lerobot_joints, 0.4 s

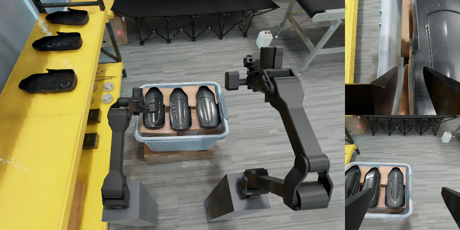R joints 0 69 74 -45 1 0, 348 -250 311, 76 -1 -65, 0 -100 1, 86. L joints -5 161 100 -1 0 -4, 551 204 -173, 47 -4 -88, -3 -100 3, 32. Camera -125 36 860, 52 -1 -86, -7 -100 -3
{"right_j1.pos": 0.4, "right_j2.pos": 69.2, "right_j3.pos": 73.6, "right_j4.pos": -44.9, "right_j5.pos": 0.8, "right_j6.pos": -0.4, "right_grip.pos": 100, "left_j1.pos": -4.9, "left_j2.pos": 161.2, "left_j3.pos": 100.2, "left_j4.pos": -0.8, "left_j5.pos": -0.1, "left_j6.pos": -3.6, "left_grip.pos": 37}

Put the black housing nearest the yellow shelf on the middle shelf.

{"right_j1.pos": 0.4, "right_j2.pos": 69.2, "right_j3.pos": 73.6, "right_j4.pos": -44.9, "right_j5.pos": 0.8, "right_j6.pos": -0.4, "right_grip.pos": 100, "left_j1.pos": -4.8, "left_j2.pos": 163.1, "left_j3.pos": 101.6, "left_j4.pos": -0.1, "left_j5.pos": 0.1, "left_j6.pos": -3.3, "left_grip.pos": 0}
